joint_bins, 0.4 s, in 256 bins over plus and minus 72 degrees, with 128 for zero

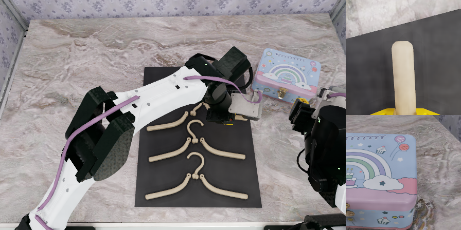R joints 4 58 14 19 23 10, 307 -349 124, 85 -34 -40, -36 -93 2, 53. L joints -50 138 118 -48 15 52, 320 -149 50, 1 -44 -90, -97 23 -13, 11. Camera 1 -1 704, 44 2 -90, 0 -100 -2

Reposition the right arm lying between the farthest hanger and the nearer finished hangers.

128 128 128 128 128 128 147 128 131 130 127 129 128 0
